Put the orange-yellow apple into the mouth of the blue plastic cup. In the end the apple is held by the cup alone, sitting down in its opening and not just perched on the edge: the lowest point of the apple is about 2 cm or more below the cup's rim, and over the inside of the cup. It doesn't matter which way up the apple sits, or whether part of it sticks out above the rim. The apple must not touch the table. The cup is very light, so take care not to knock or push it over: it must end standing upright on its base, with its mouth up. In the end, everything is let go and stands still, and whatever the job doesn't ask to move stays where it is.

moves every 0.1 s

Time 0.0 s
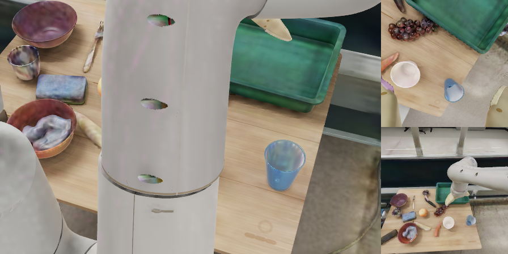C550 R519668437515598511403517483162e510558344

R500503499e502502501
R499511497498502500500e507507505
R498522493495504500500e514515510
R495530491494506502500e521523512
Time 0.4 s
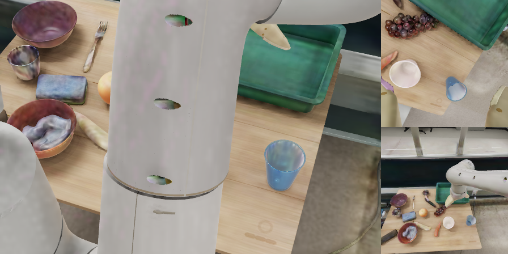C550 R519673435516598507402517487162e514562346

R493535490495508503500e528530510
R493537489495509504500e534537506
R492535489496511506500e537543502
R492530491499514507500e538546495
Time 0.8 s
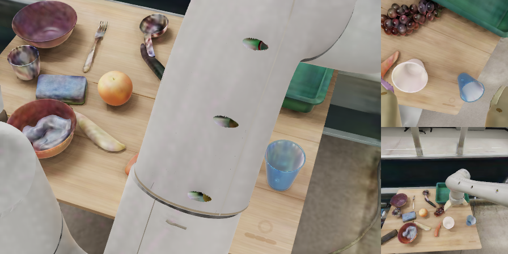C550 R516687431512599499401512501162e527576348

R493523493500515508500e536546489
R495515495501515508500e532544485
R498509498502514508500e526539484
R500504499503511507500e520530484
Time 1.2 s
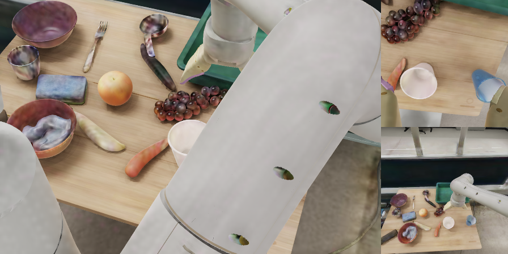C550 R515692430502600500402502521162e538592343

R501502499502507504500e512519489
R501501499500503501500e505508496
hold
hold
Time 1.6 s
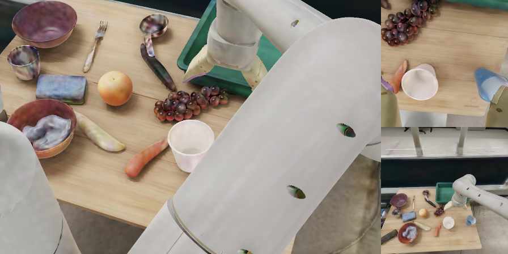C550 R516693429500600500403500525162e541596342

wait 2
R493501508501499500500e500503508
R474507526501497500500e498512530
R447514547501494501500e492522559
R421521561500491501500e483531581
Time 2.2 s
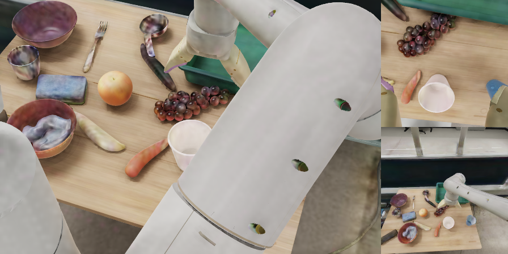C550 R503696443501600502402500521162e538602356

R403526562500491501500e471537592
R394529554499491501500e461539590
R398528541499491501500e456536579
R415524528499493501500e459530561
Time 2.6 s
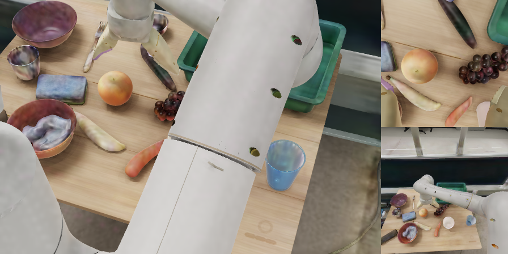C550 R464706463500600502401500510162e525615388

R445516514499496501500e472519537
R477508504e488508515
R496502501
hold
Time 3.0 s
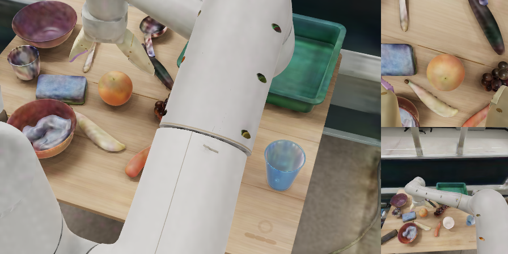C550 R454709466499600501400499508162e519620396

hold
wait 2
R500514501500500500460
R500525502500500500460
R500526500499500500462e495501507
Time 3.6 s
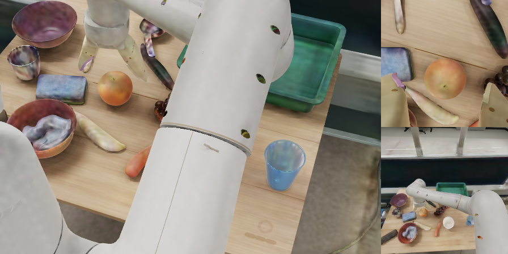C550 R454716466499600501400499508124e519622397

R499521499499500500481e494494506
R501516500500500498492
R500514499
R499512498
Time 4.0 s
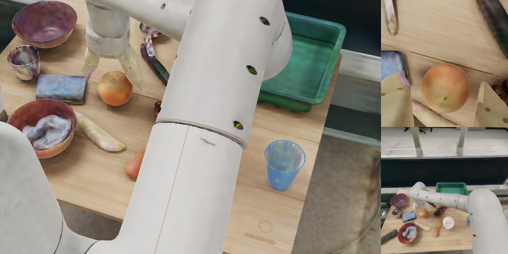C550 R454722467500600501400500509111e518621399

R500510498
R499508499e497494502
R499507499e496492503
R500504500
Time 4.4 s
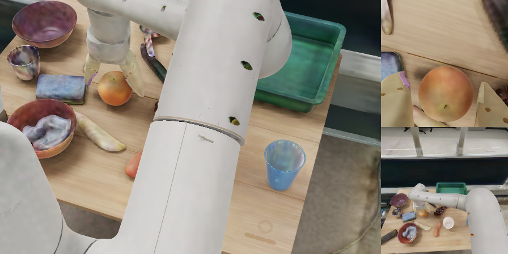C550 R454725467500600501400500509111e517621400

R500504499
R499505499
R499506499
R499504499
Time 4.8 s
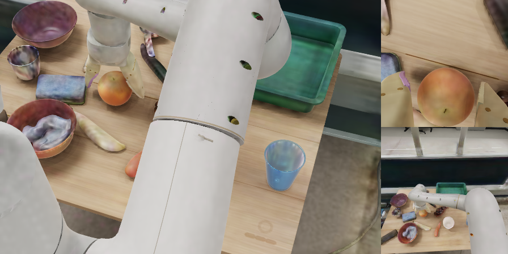C550 R454727467500600501400500509111e517621400

R500502499e499496500
Re499495500
hold
hold
